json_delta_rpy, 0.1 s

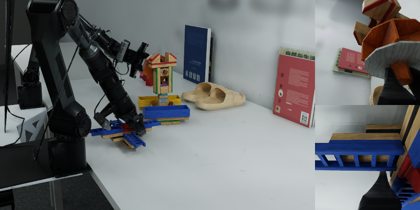R 228 -218 39, 49 -1 -87, 1 100 0, 48. L 404 37 175, 38 -91 -19, -40 2 -92, 24. Camera -200 -1169 451, 44 84 -30, 89 -46 1

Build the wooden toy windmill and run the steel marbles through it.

{"right": {"position": {"x": 0.1, "y": 0.3, "z": 0.0}, "rotation": {"roll": -0.2, "pitch": 0.4, "yaw": -0.1}, "grip": 0.06}, "left": {"grip": 0.00}}
